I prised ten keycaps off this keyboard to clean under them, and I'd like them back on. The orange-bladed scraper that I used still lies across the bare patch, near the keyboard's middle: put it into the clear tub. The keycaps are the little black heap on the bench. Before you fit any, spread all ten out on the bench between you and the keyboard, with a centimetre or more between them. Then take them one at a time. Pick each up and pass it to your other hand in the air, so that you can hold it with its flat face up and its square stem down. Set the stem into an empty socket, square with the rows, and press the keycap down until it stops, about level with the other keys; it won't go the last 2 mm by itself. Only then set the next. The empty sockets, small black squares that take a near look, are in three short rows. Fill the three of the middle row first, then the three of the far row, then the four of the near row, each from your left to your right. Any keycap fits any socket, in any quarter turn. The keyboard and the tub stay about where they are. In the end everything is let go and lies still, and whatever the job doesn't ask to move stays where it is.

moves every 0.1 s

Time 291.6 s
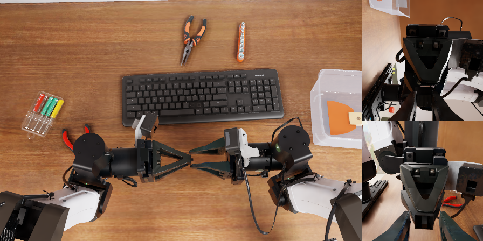C569 R507677294400500497497499600027 L508678295600501504501400502015

R500503499
R500504499
R509506500498500498500 L495502503501500503500
R518507500499500496500 L489505507501500507500
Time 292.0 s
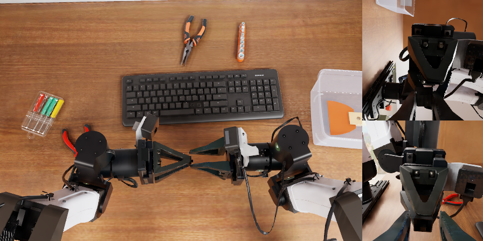C569 R508679295400502498498506600027 L507682295600505503505401512015

R523509500502500490500 L492503514507500512500
R524505498511498485500 L497496523517501516500
R522498500525495485500 L501497529524502518500
R520495507537493485500 L502500534527502520500
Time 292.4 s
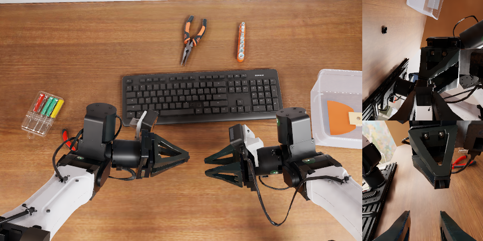C569 R515686292402521495502530595027 L506685298598522500522405522015

R521503510537493483500 L502506535524502522500
R522510512533494480500 L504514534519502524500
R523515512527494478500 L504516534516502525500
R524519510520495477500 L503517534513501526500
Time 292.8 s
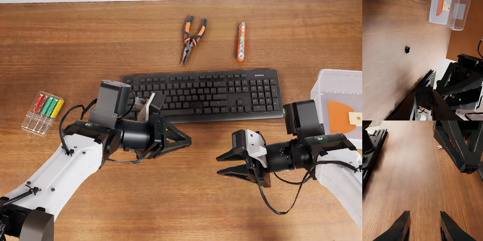C569 R521688293409542496500509600027 L507688307590544502544411510015

R525520509516496476500 L502518533511501526500
R526521509513498475500 L502518533509501526500
R527520508511498475500 L501519533507500527500
R528519507509499474500 L500519533507500527500
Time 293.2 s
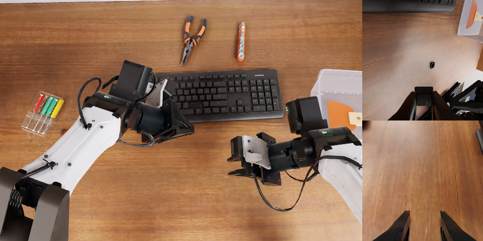C569 R528695294423564498498500600027 L509694316575566502566425506015

R528518508508499474500 L499519533506500527500
R528517507508500474500 L499519533506500527500
R528516507508500474500 L499519533505500527500
R528515505507499474500 L498518532505500527500
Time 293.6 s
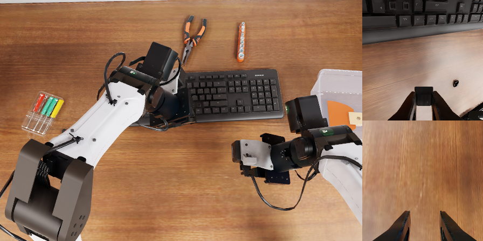C569 R537702296443582502498495600027 L511700324554584503584446505015

R528515504506499474500 L498518533505500527500
R528515504506500474500 L497518533505499527500
R528515505506500474500 L497518533505499527500
R529516503505501473500 L497518532504499527500
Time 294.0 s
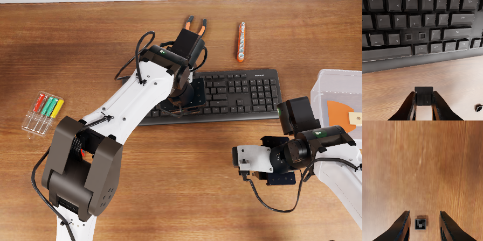C569 R546709296470595506494492600027 L512706334527596503596473503015

R528517502504502473500 L496518530504499527500
R525518502504502475500 L496517528505498526500
R521517499502502480500 L495512521505498520500
R516518496498502486500 L495511515505498513500
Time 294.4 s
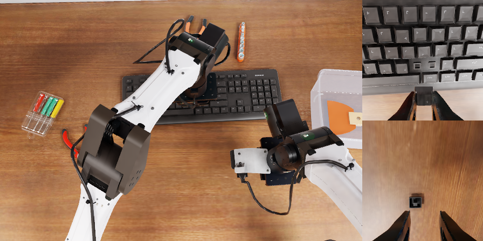C569 R552712298492599510493489599027 L513712341506600505600494502015

R511518495496501492500 L494511510504498507500
R508517495495501495500 L495512507502499505500
R505515494495500497500 L497513505501499504500
R505514494496500497500 L497516504500499503500
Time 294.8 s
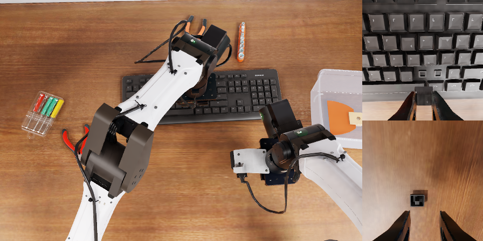C569 R553716298497600507493493599027 L512714342502600506600498503015

R504514495496500498500 L498515505
R505514494496500498500 L497514504
R504513493496500498500 L496514502500499503500
R504510493497499498500 L495513500500499503500
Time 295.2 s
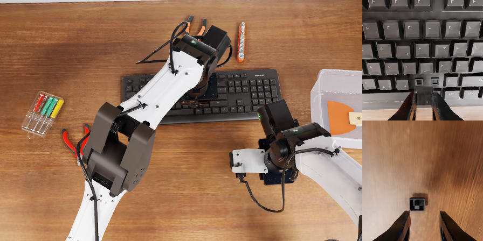C569 R554719298498600505493495600027 L513715343503600508600497503015

R503507493497500499500 L494512499499499503500
R503506493 L493512497498499504500
R503506494 L493511497498499504500
R503506494 L493511497498499504500
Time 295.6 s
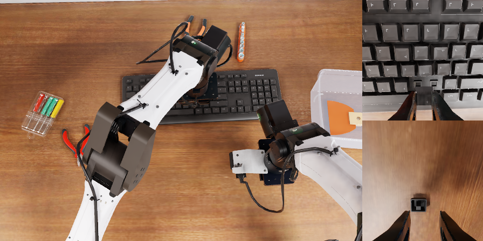C569 R554720298499600504493496600027 L513715344503600508600497503015

R502504495 L494511497498499504500
R501502497 L494510497498499503500
L495507497
L497503498
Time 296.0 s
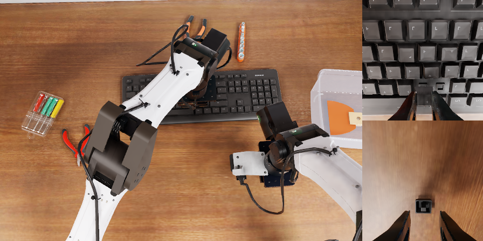C569 R554720297499600503493497600027 L512718343500600507600499504015

hold
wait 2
L499501501
L500502501
L500503500
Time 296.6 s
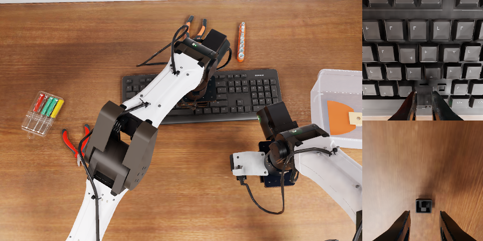C569 R554720297499600503493497600027 L512718343500600507600500504015

L499504500500500501500
L499504500
L499505500499500501500
L500504500
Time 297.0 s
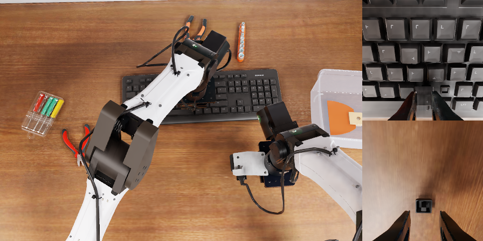C569 R554720297499600503493497600027 L511719343499600506600501504015

L501503501
L501502502
L501502502
L501502502
L501502502
L501502502
L501502502
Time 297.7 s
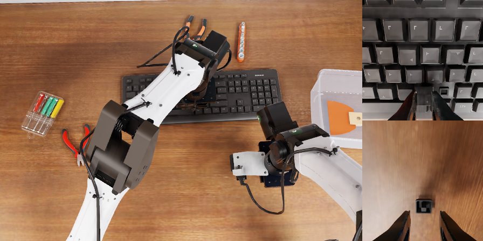C569 R554720297499600503493497600027 L512720343499600506600501504015

hold
hold
hold
hold
L501492503503500499514
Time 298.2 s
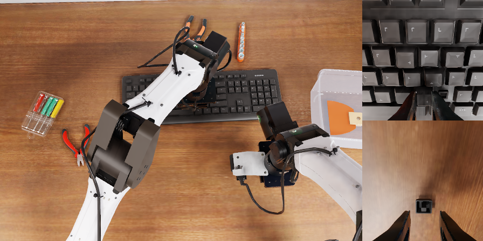C569 R554720297499600503493497600027 L512721343499600505600501504015

L503482505505500497500
L502476505505500497496
L502471505506500497494
L504465506507500495500
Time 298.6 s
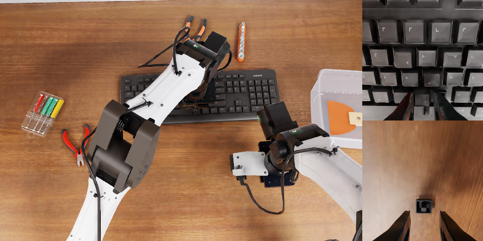C569 R554720297499600503493497600027 L511721343497600506600502504019

L506460507508500494500
L507457507509500493500
L507454507509501493500
L506458507509500493500
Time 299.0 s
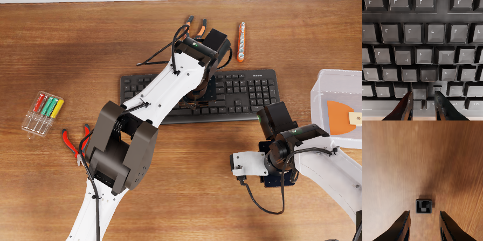C569 R554720297499600503493497600027 L512718344499600508600501504021

L505463506508500494500
L504470504506500495495
L504475503505500496495
L503481502504500496494
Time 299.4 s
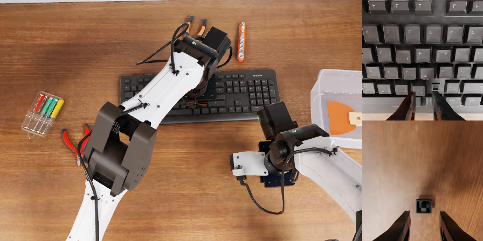C569 R554720297499600503493497600027 L512716344500600509600500504017

L503487501502500497494
L502494500501500498494
L502500499500500499495
L501504498499500499495
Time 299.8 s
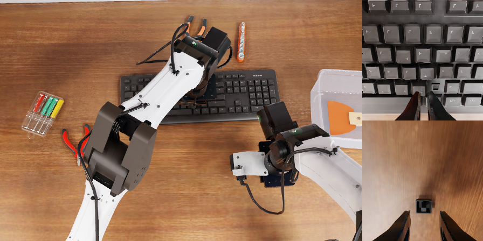C569 R554720297499600503493497600027 L512717344499600509600500504006

L500509498498500500495
L501506498
R501504500499500499500 L501504498
R501507500498501499500 L501501499499500499500
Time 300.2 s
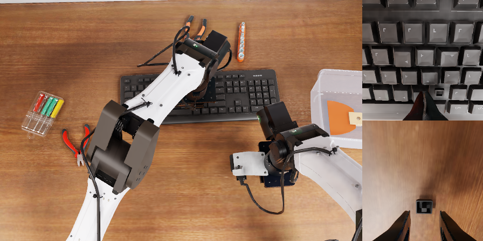C569 R554720297499600502493498600027 L511720343498600507600502504000

R502509500 L501503498
R502508501498502499500 L501504498
R502508500 L501505498
R501508501498501499500 L501506497498500500500
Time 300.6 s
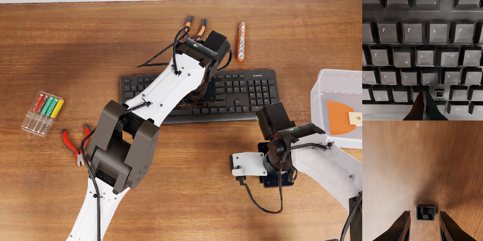C569 R555723296500600500493500600027 L511720343498600507600502504000

R501507501 L501507497
R500505501 L501506497
R500502502 L501506498
L500506497
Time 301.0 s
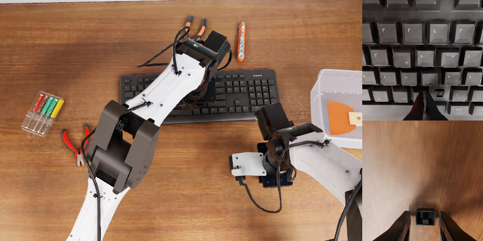C569 R555725296500600498493502600027 L511720343498600506600502504000

L500506498
L500506497
L501506497
L501506497
L500505498
L500505498
L500505498
L501505497
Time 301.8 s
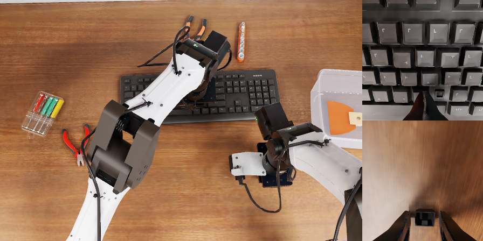C569 R555725297500600498494502600027 L511720343498600506600502504000

L501505497
L501505497
R500500500500500500485 L502491500502500498500
R500500500500500500485 L504476503505500496500
R500500500500500500493 L504470504506500495500
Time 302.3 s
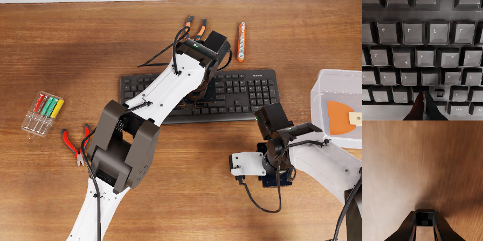C569 R555725297500600498494502600016 L511720343498600506600502504000

L504456504509500492527
L505443503511500490527
L503440496511500483514
R500500500500500500506 L503440491511500476500
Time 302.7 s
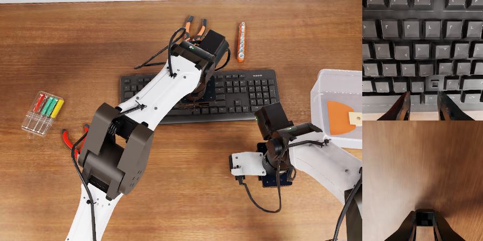C569 R555725297500600498494502600016 L512717343502599511600497504026

R498492508504500501500 L499445483508500472500
R495485517507500502500 L497452480505500471500
R492476516507500504500 L498456476504501470500
R489467515507500506500 L501457474504502470500
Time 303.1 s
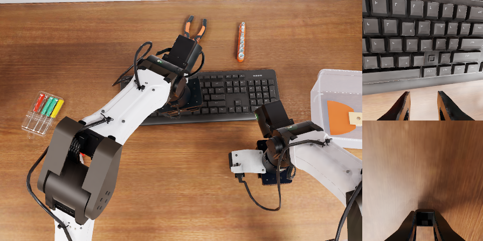C569 R554724298500600500494500600016 L509710338527595515596472507026

R483465510505500513500 L502455473504503469500
R477468506503500520500 L502454474505503469500
R473471502501500526500 L501455474505502469500
R469470501500498528500 L501456473505502469500
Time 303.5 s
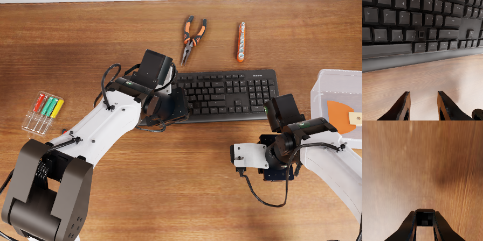C569 R551717299487599502497498600016 L507705330551584517585448507026

R466469500500497530500 L502456472504503469500
R464467500501496530500 L501457471504503469500
R464466499502497531500 L501457472504503469500
R464464499502497531500 L501458471504503469500
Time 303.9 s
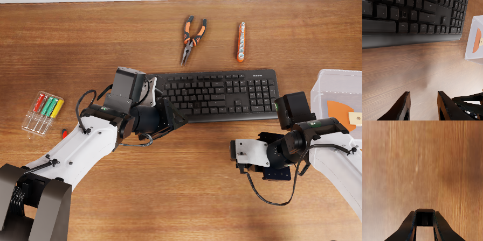C569 R542710298459591500498499600016 L505700323574564520565424507026

R464464498501497531500 L501459471504503469500
R465465496500497531500 L500460471503504469500
R466465495500497532500 L499462471502504469500
R467465495501497532500 L498463471501504470500
